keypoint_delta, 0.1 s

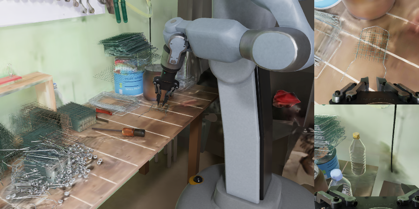R 210 216 1418, -76 61 22, 28 1 96, 103. L 14 428 1008, -18 93 33, 98 20 -4, 16. Camera 484, 0 39 92, 100 0 0

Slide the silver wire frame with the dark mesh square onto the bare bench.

L501501508502503490511505495
